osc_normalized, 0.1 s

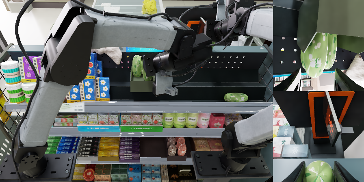R 385 -284 214, 80 -3 -60, -3 -100 0, 34. L 289 -63 151, 70 27 -66, -31 95 5, 42. Camera -232 2 566, 69 -2 -72, -2 -100 1

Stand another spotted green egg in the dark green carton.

[-0.019, 0.035, 0.014, -0.002, 0.013, 0.009, 0.40, -0.009, 0.035, 0.030, -0.086, -0.013, 0.063, 0.18]
